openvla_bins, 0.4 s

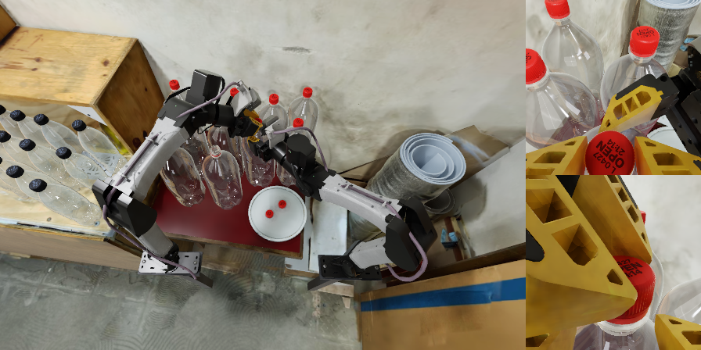R -13 -131 764, -63 -63 45, 77 -59 25, 49. L -19 -158 733, 82 2 57, 30 83 -47, 29. Camera 913, 1 -49 -87

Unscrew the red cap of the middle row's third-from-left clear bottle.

128 128 128 128 128 128 129 127 128 130 130 134 136 135
